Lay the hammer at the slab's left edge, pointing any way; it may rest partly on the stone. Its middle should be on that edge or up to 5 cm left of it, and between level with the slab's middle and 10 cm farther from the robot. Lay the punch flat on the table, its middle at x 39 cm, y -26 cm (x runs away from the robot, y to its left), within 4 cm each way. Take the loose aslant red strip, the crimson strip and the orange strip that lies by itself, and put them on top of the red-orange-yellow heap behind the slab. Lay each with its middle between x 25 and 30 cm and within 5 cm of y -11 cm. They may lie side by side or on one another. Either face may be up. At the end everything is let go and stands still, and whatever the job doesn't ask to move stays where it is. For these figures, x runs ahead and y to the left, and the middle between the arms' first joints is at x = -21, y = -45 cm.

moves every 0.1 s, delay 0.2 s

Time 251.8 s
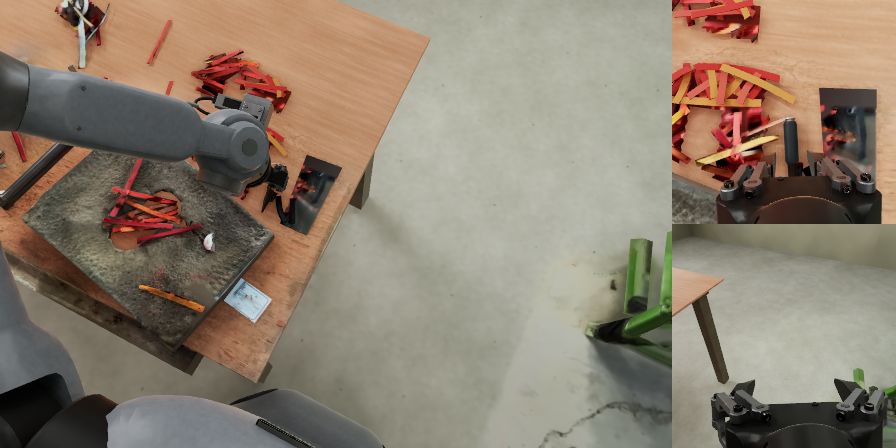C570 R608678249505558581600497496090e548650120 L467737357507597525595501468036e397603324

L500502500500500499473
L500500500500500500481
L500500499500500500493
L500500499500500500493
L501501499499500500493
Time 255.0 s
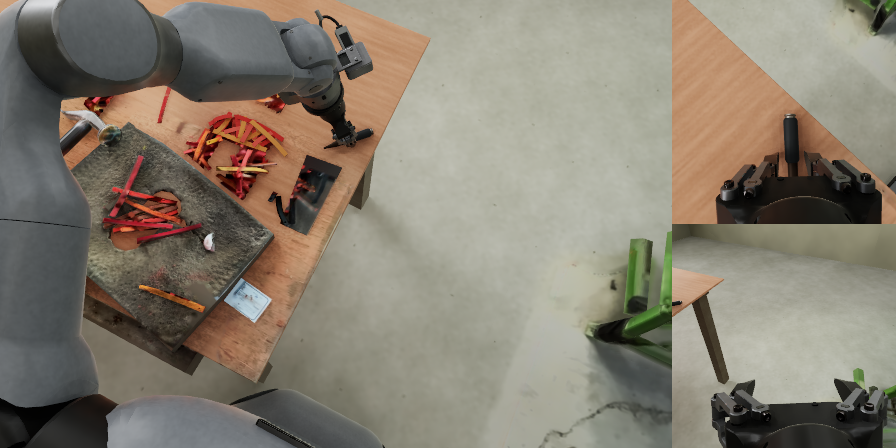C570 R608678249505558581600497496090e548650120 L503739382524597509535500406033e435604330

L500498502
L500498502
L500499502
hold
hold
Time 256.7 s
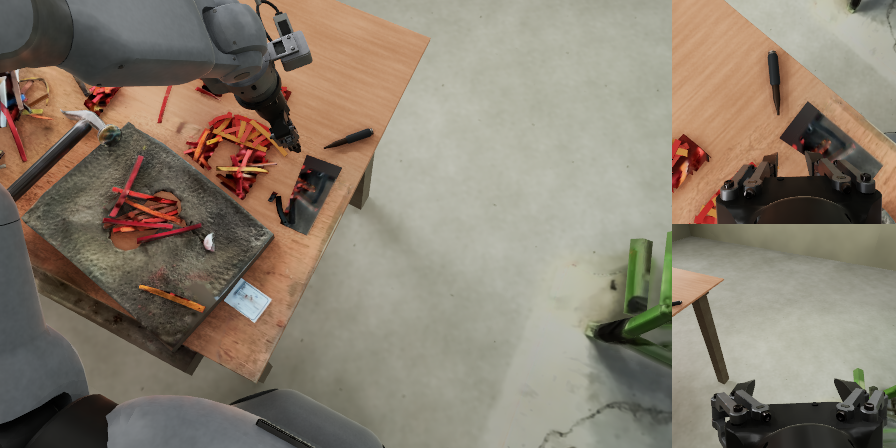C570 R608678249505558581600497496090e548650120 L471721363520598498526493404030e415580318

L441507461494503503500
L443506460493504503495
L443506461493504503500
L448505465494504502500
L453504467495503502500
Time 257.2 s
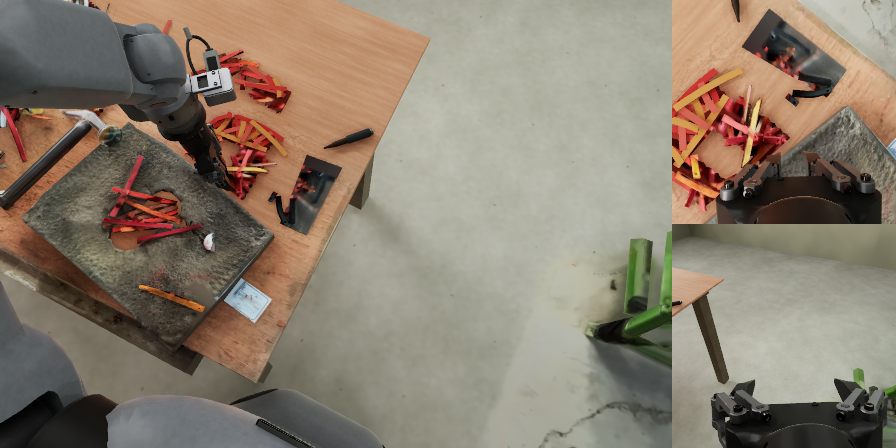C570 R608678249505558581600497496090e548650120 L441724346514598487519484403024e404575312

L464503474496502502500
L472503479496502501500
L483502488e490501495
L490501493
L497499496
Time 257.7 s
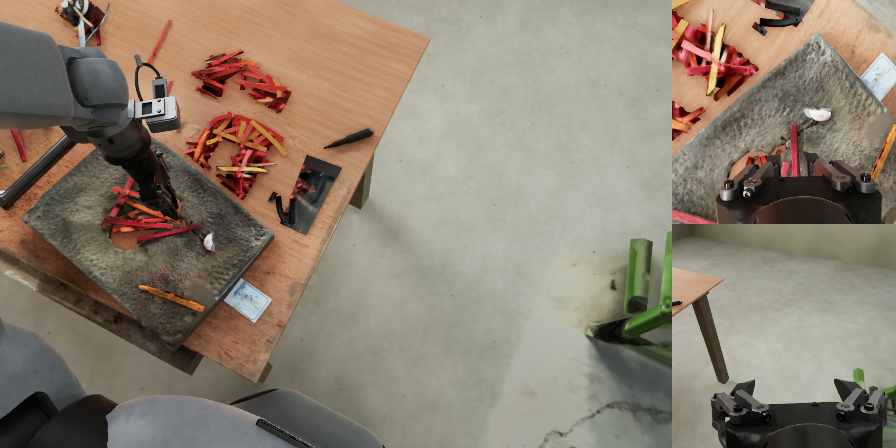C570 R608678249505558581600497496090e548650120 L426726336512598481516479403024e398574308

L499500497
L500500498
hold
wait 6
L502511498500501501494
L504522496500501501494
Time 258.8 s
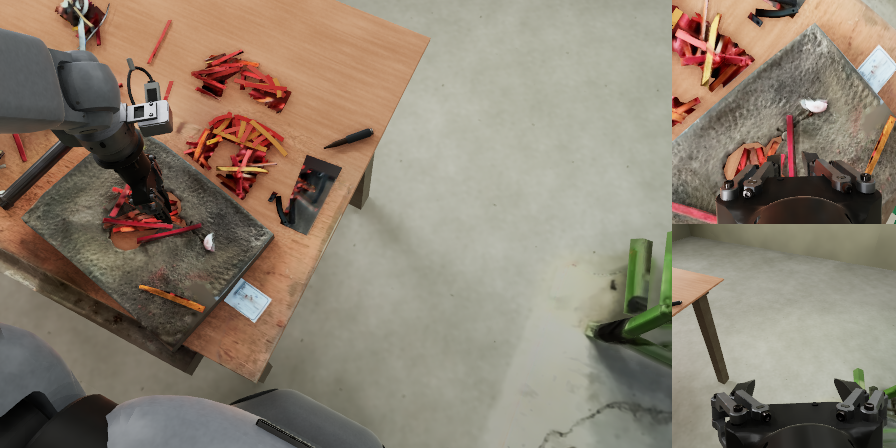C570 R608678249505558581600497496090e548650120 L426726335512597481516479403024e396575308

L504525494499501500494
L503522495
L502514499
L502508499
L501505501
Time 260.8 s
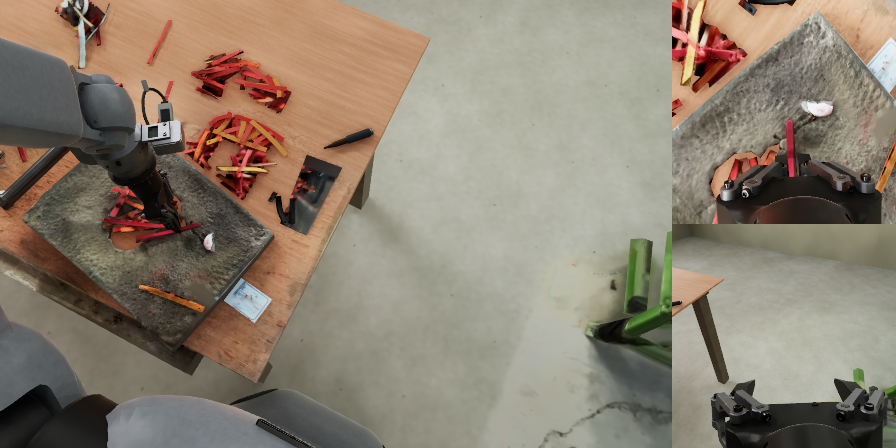C570 R608678249505558581600497496090e548650120 L427732333512597480515478404009e399580313

L539482538507520502500
L546493548509523502500
L552499550509525502500e543510521
L550500549509525503500
L546500544508523502500
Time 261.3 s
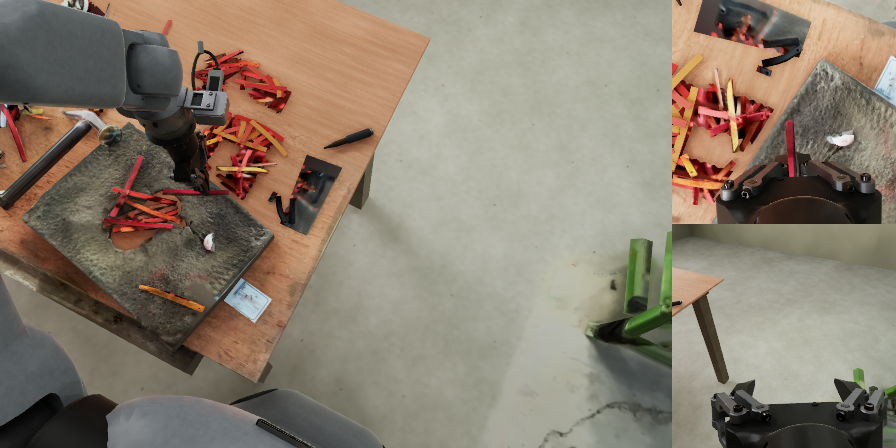C570 R608678249505558581600497496090e548650120 L448725354502600491478492403009e415576315

L540501539507520502500
L526509528504513502500
L519515518503509502500
L507519508501504501500
L504518502e503515508
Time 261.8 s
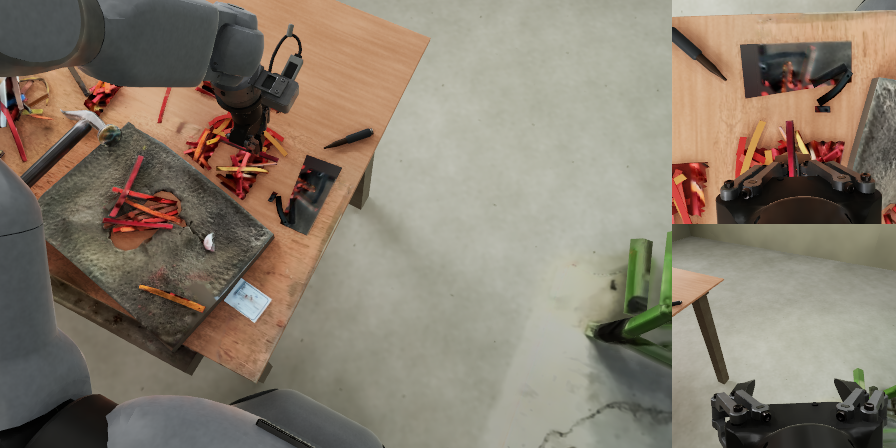C570 R608678249505558581600497496090e548650120 L463729369498600500454499411009e429582321

L500511500500500500510
L501503500500500500510
L501499501500500500507
hold
hold
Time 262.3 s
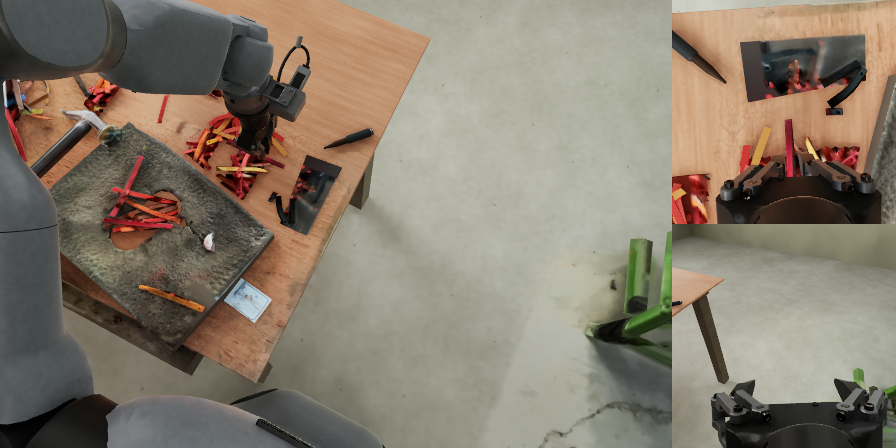C570 R608678249505558581600497496090e548650120 L463733370498600500454500411017e430585323

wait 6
L497486498
L494472496
L473475486501496500500
L453487473500491500500
L439499461499488501500
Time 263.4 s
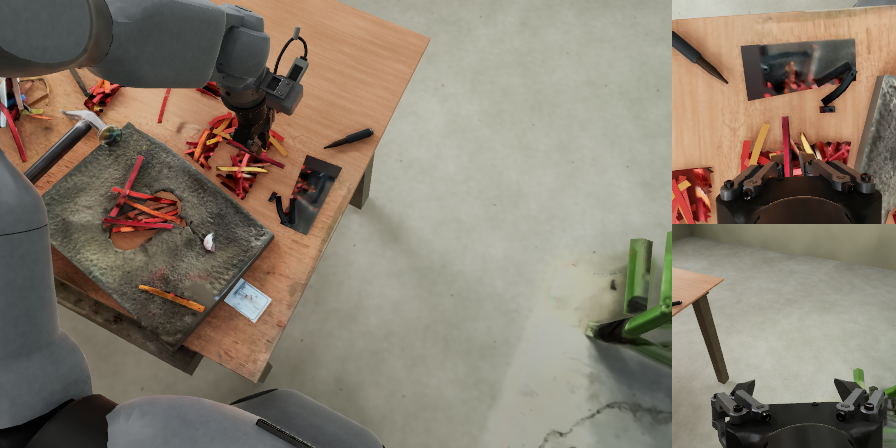C570 R608678249505558581600497496090e548650120 L460725368499600502455501411017e425581319

L440501461499489500500
L440502459499490500500e448490477
L439502460499489500500e448493475
L445503461499489499500
L447502465499490500500
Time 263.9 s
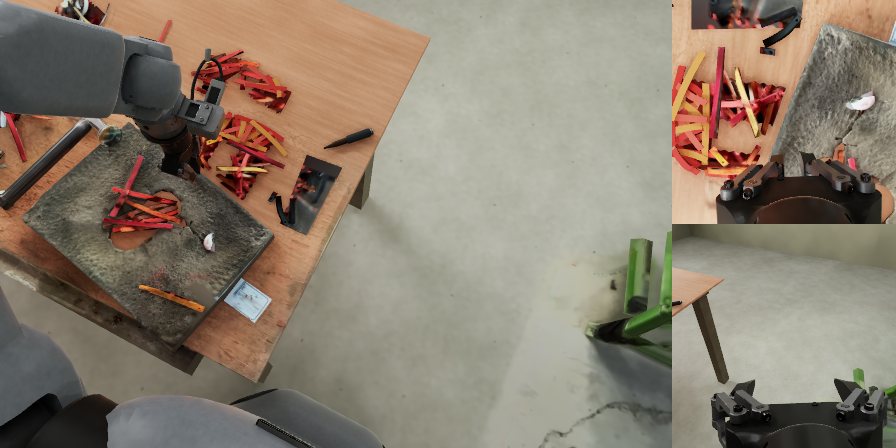C570 R608678249505558581600497496090e548650120 L429725351498600501473500404017e404573309

L456502471499492500500
L465501477500493500500
L478501485500496500500
L488501489500498499500
L496500496e493501495
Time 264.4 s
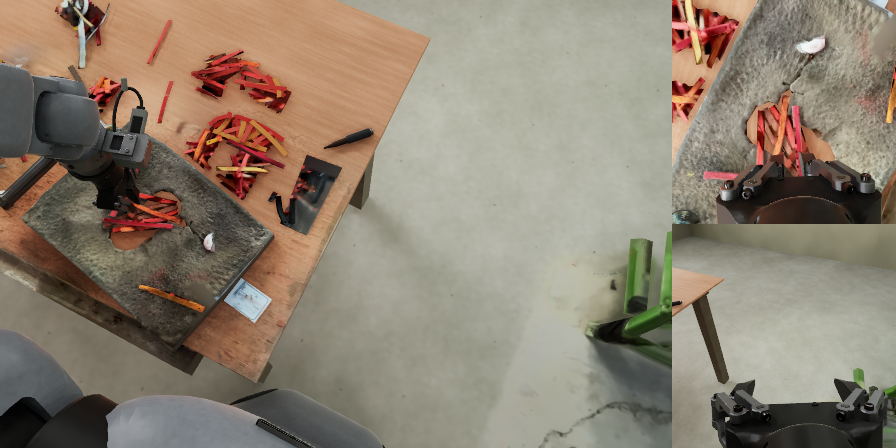C570 R608678249505558581600497496090e548650120 L409726338497600500486499401017e391570300

L498500497
hold
hold
L500501498
L500501498
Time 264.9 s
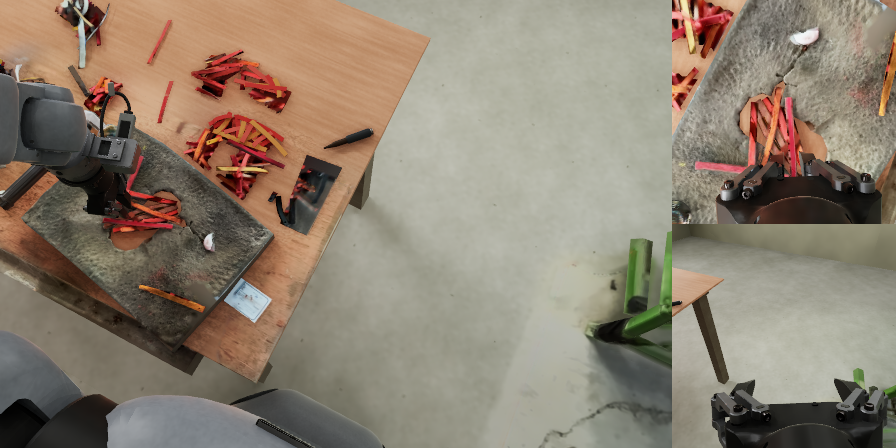C570 R608678249505558581600497496090e548650120 L408725337498600500487500401017e389570298

hold
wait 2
L501512500
L501523500
L500526499499499500500
L500522500
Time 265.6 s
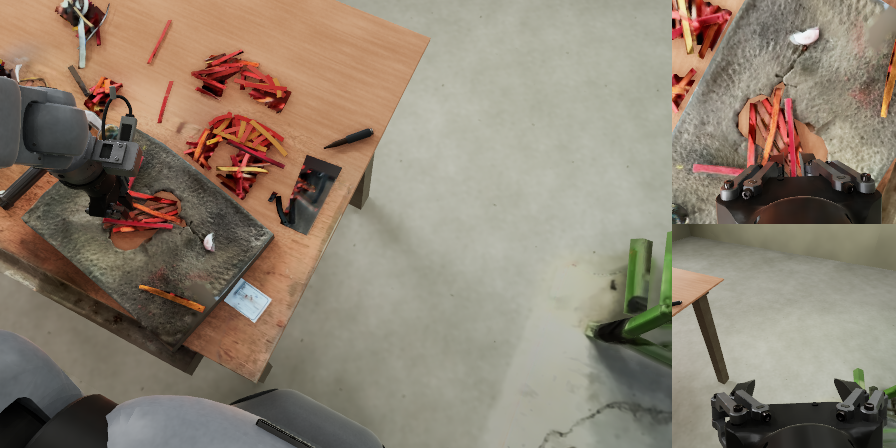C570 R608678249505558581600497496090e548650120 L408731337499600500487500401017e388573300

L500514501
L500508500
L500505502
L500505501
L499503501500500501489
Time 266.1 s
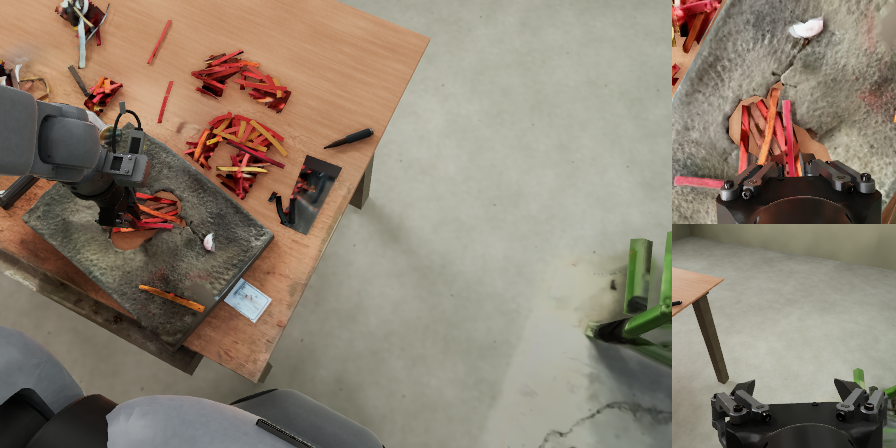C570 R608678249505558581600497496090e548650120 L408736337499600500487499401017e387578305

L499501501500500501489
L500500502500500500493
hold
hold
hold
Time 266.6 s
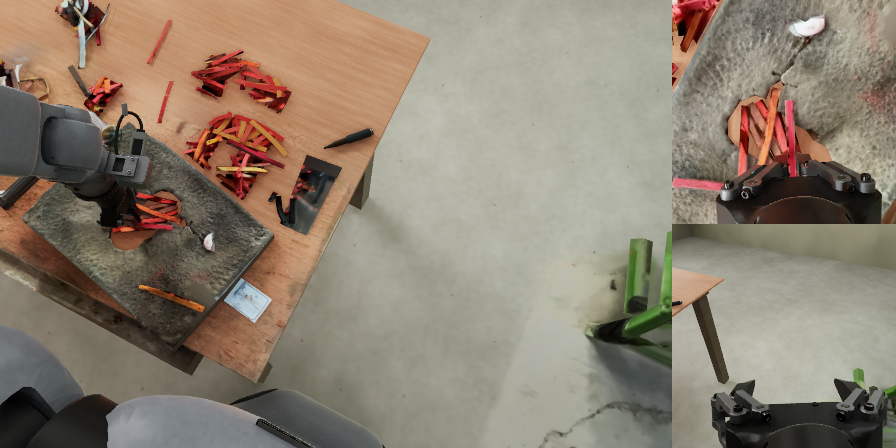C570 R608678249505558581600497496090e548650120 L408737337498600500488499401009e387579305

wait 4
L507499499500500497500
L515498499500500493500
L519498498500499495500
L518499498
L518486500
L514474502
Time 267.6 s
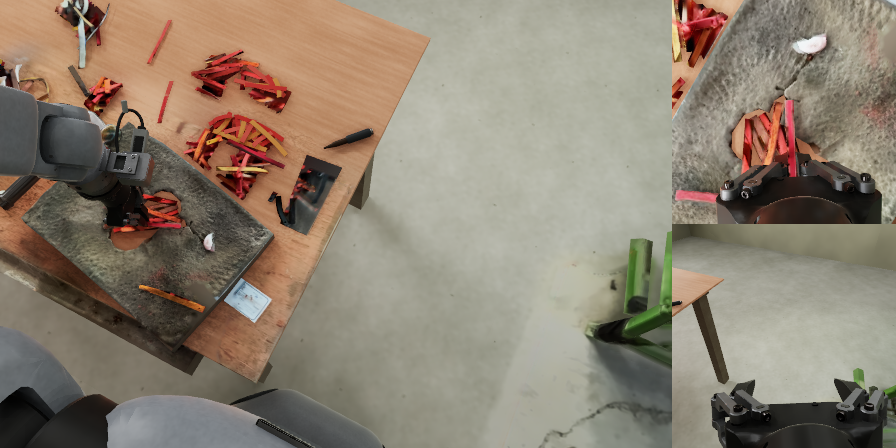C570 R608678249505558581600497496090e548650120 L415737337504600500489500401009e387578304

L523469515501505500500
L532472524501508501500
L545483538501512502500
L550495544501514502500
L554500547501516502500e539516532
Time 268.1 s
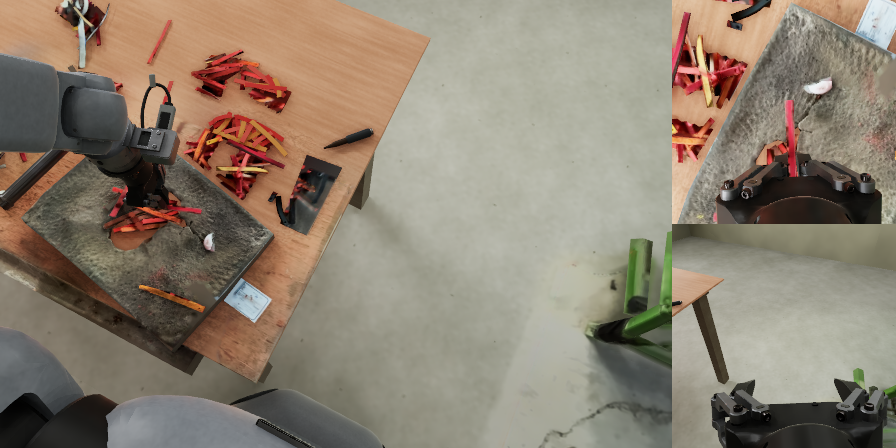C570 R608678249505558581600497496090e548650120 L431725347502600499476499403009e397575307

L553501546502516502500e542517529
L548501542502514501500
L540502536501512502500
L526510527501508502500
L518516519501505501500
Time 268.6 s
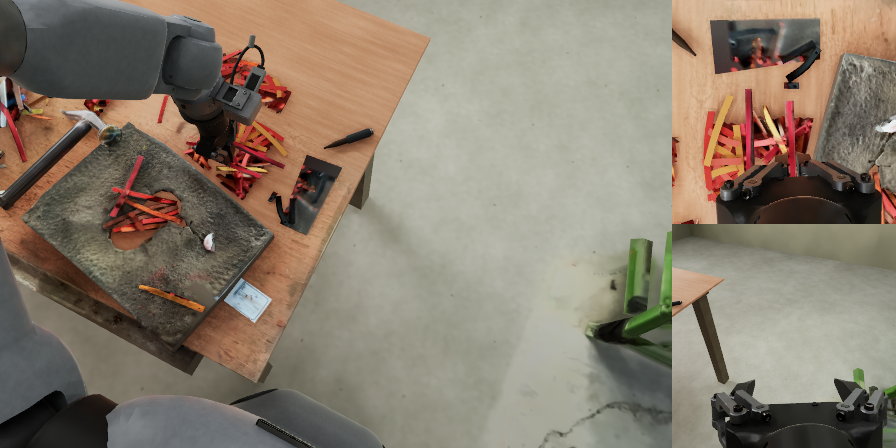C570 R608678249505558581600497496090e548650120 L454725366499600500453499412009e415581319

L507520508
L503519504
L500511501500500500509
L500503500500500500509
L500499501501500500508
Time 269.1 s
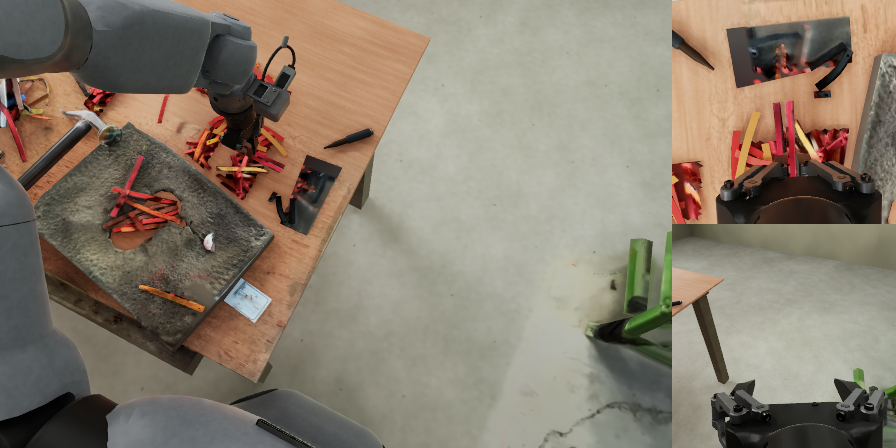C570 R608678249505558581600497496090e548650120 L457733369498600500451499413013e422587323

hold
hold
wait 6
L499487498
L498474495
L490475475500498499500
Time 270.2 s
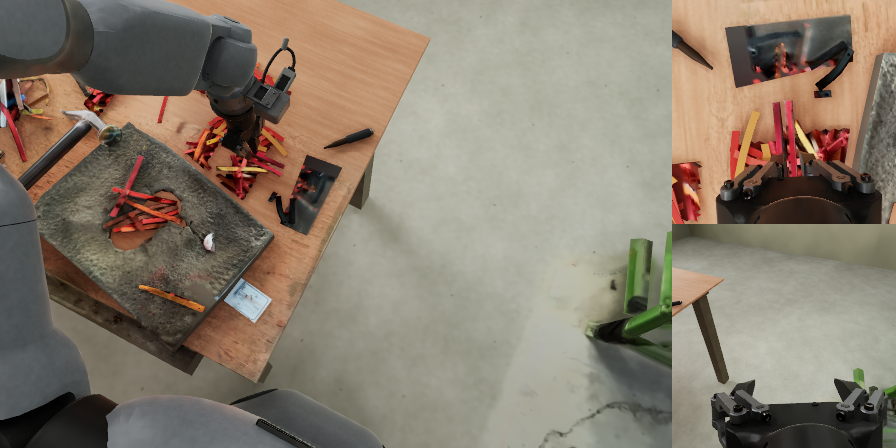C570 R608678249505558581600497496090e548650120 L457731369498600500451499413018e420585322

L480484455500497500500
L473494437498497500500
L475497434498497499500
L474499433498496500500
L474499433499496500500
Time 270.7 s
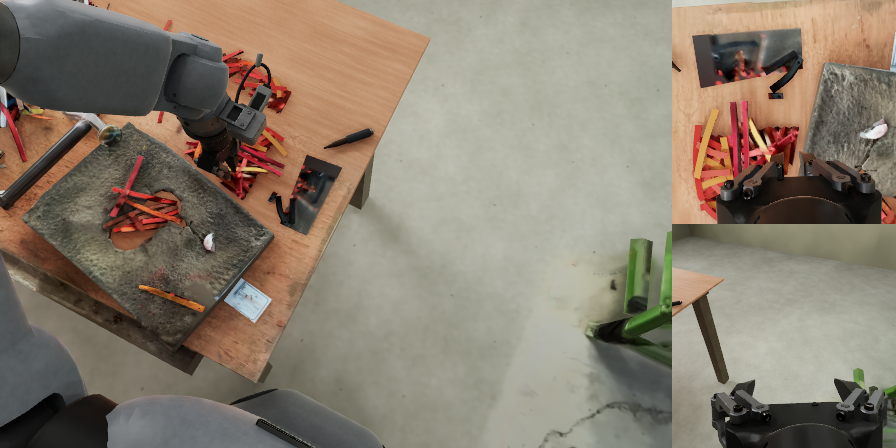C570 R608678249505558581600497496090e548650120 L448723349498600501455500411018e408575312

L475499434499497499505e461493474
L474499433498497499505e462494473
L478499438498496499500
L479499443499496500500
L483499454
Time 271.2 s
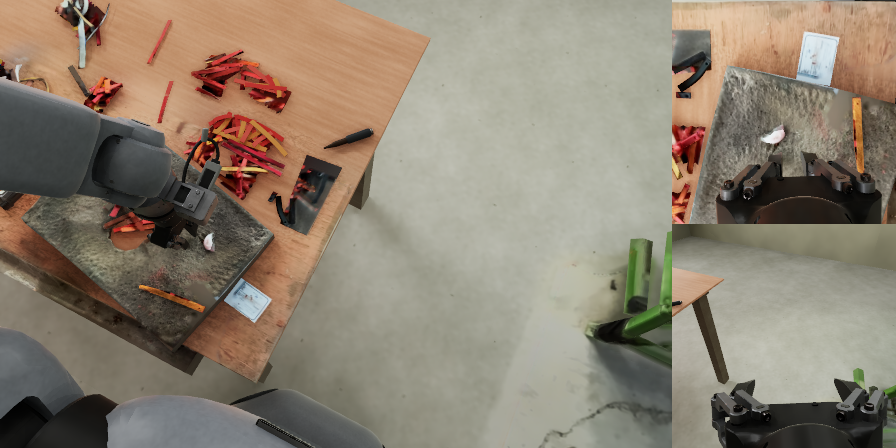C570 R608678249505558581600497496090e548650120 L434723319498600501461500408022e393570300

L487499463499498500500
L492500477e505491492
L495500485e510491497
L496500493
L498500497
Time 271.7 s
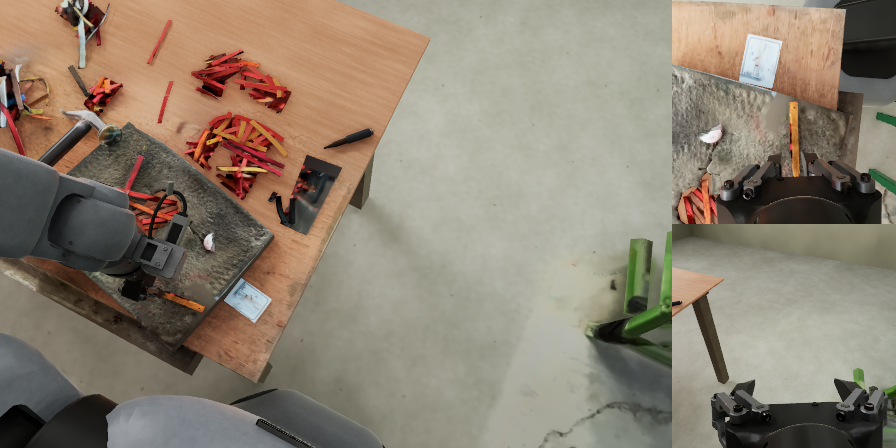C570 R608678249505558581600497496090e548650120 L428722304498600501464500407022e389567294

hold
hold
L500511500
L500523501
L500526499
L500522499e507517523
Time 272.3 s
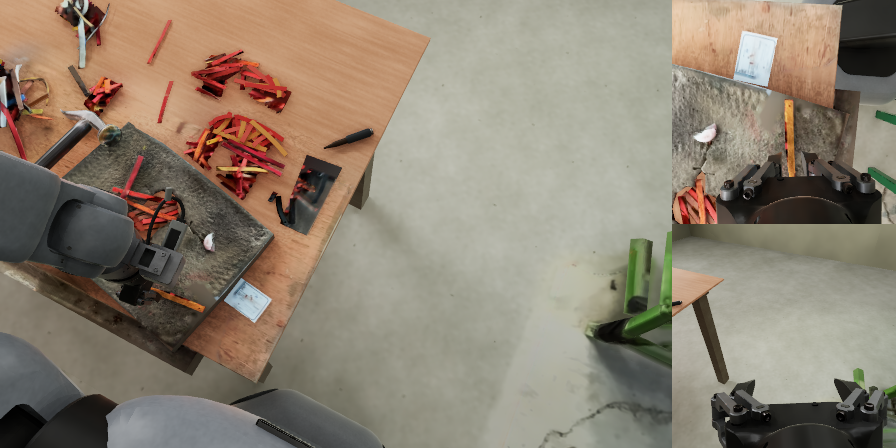C570 R608678249505558581600497496090e548650120 L428728304498600501464500407022e391569297

L500514500e511508516
L499508500
L500505501
L500505500
L500503500500500499484e507500504
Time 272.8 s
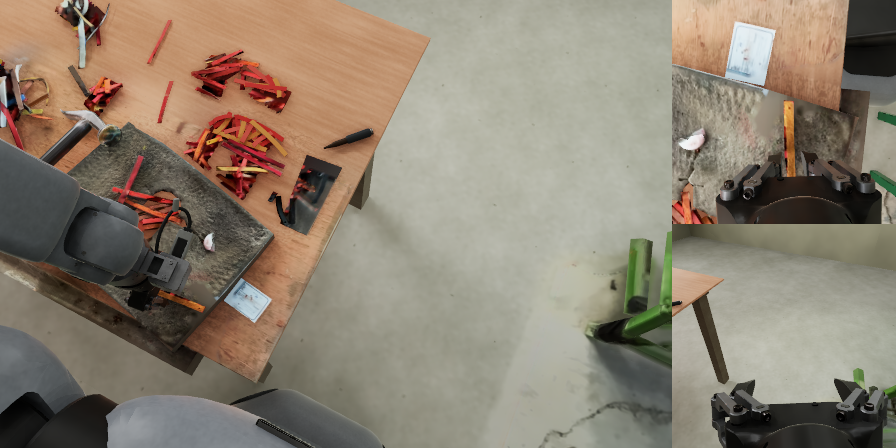C570 R608678249505558581600497496090e548650120 L428733303498600500464500407022e392574304

L500501500500500499484e507498502
L499501501500500500489
hold
hold
hold
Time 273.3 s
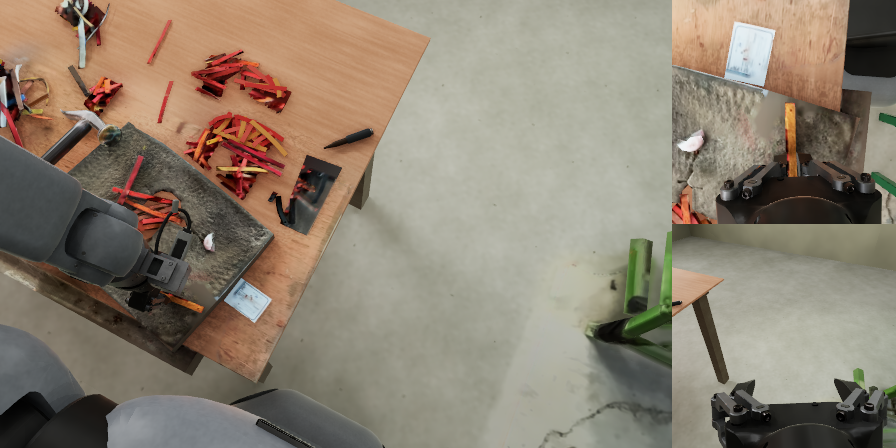C570 R608678249505558581600497496090e548650120 L428733303499600500464500407011e395572304

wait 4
L501487503
L502474505
L511474527501503500490
L519482545500505500490
L526491565502505500490
L528497569502505500490
L529499569501506500490
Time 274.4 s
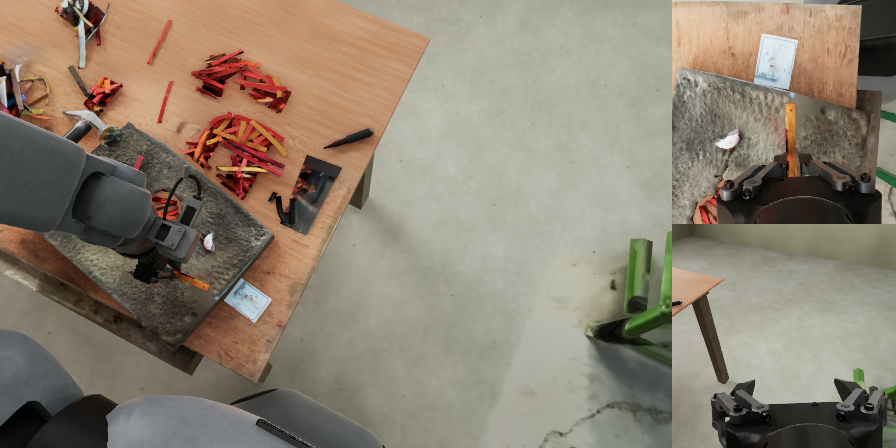C570 R608678249505558581600497496090e548650120 L436725321499600499458499409011e401568303

L528499570501506500490
L528500570502506500490e522519525
L528500570502506500490e522521525
L527501562501505500490
L523501556501504500490
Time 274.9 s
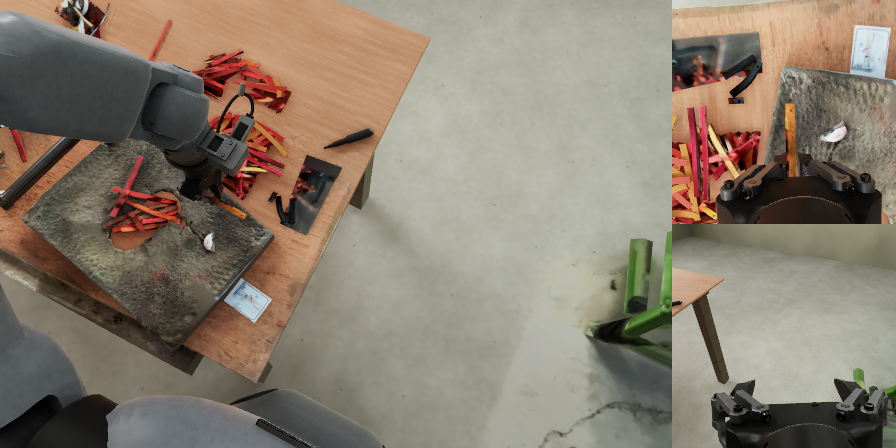C570 R608678249505558581600497496090e548650120 L448725350498600499450499413011e411575313

L516509539501503500490
L510515527
L504519511
L502519504
L501512500500501500514
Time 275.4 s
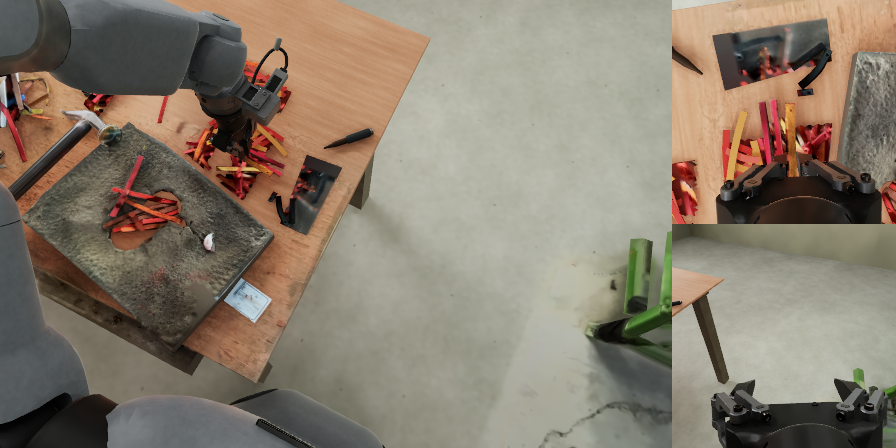C570 R608678249505558581600497496090e548650120 L455730367498600501447500415011e420583321

L501504500500501500510
L502499501500501500508
L502499501
hold
hold
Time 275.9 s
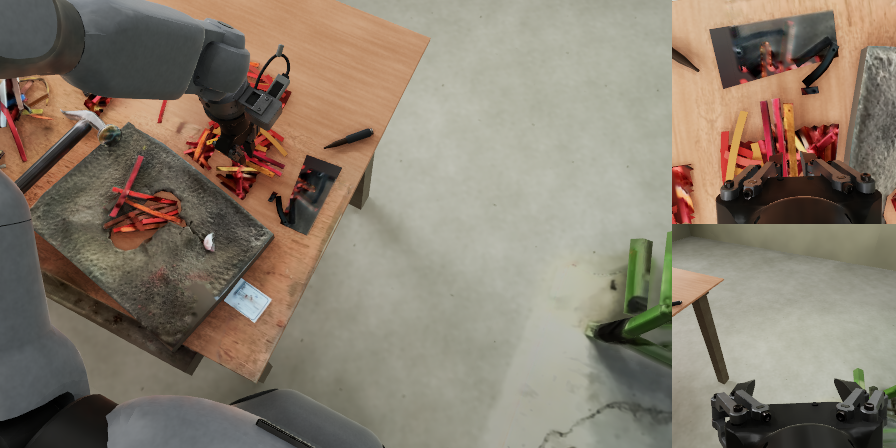C570 R608678249505558581600497496090e548650120 L456732367498600500446499416020e421585322

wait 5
L500489500
L500478500
L501469501
L500467500
L500474500
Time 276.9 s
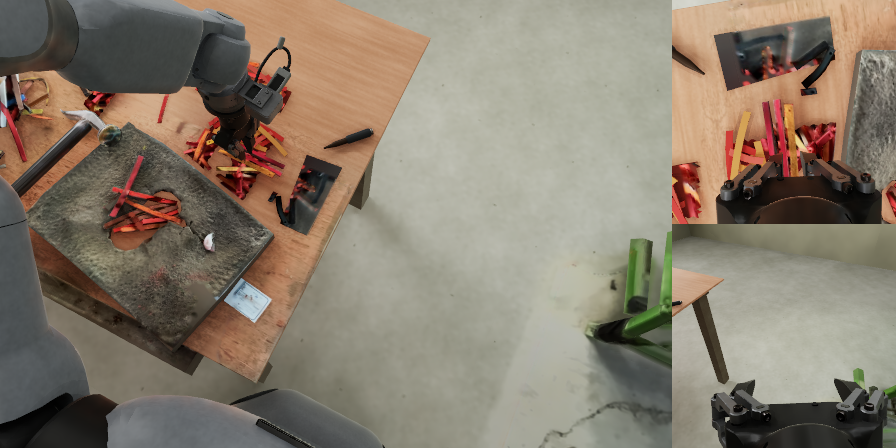C570 R608678249505558581600497496090e548650120 L456724367498600500445499416020e420581320

L500481500
L499492499
L500497500
hold
hold
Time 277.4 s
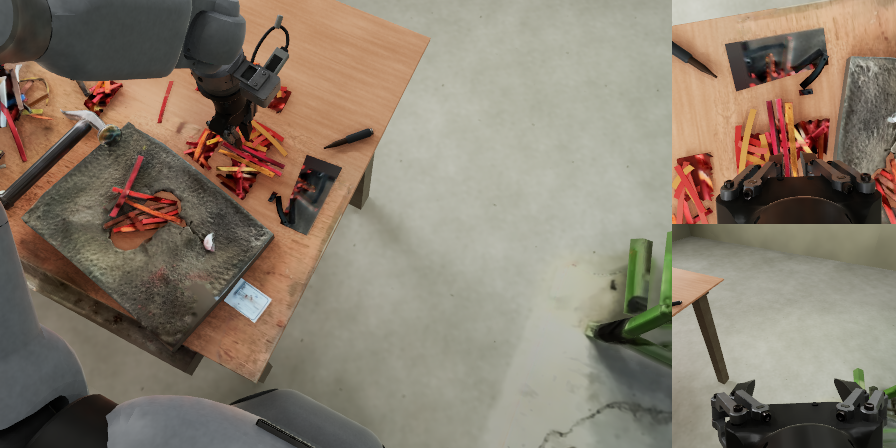C570 R608678249505558581600497496090e548650120 L456717367498600500445499416020e418577316

hold
hold
hold
hold
hold
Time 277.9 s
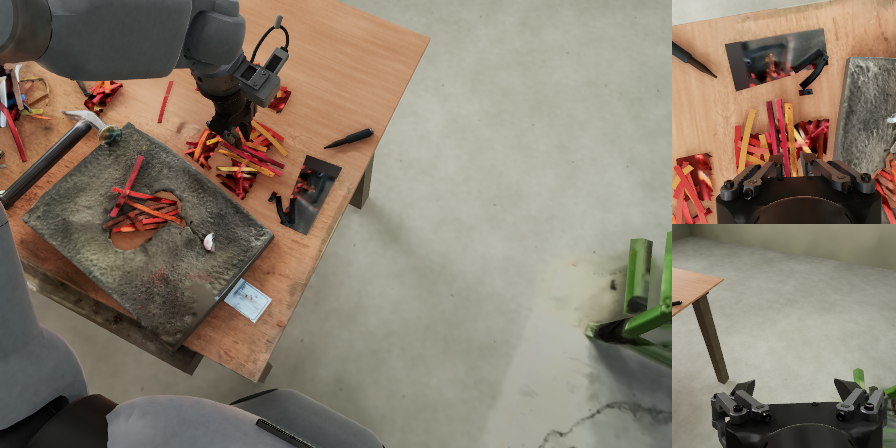C570 R608678249505558581600497496090e548650120 L456718367498600500446499416020e418577316

hold
hold
hold
hold
hold
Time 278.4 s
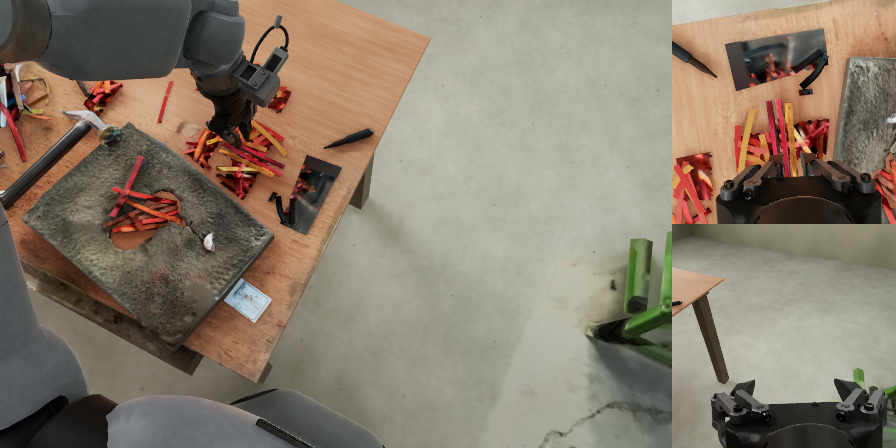C570 R608678249505558581600497496090e548650120 L456717367498600500446499416020e418577316

done
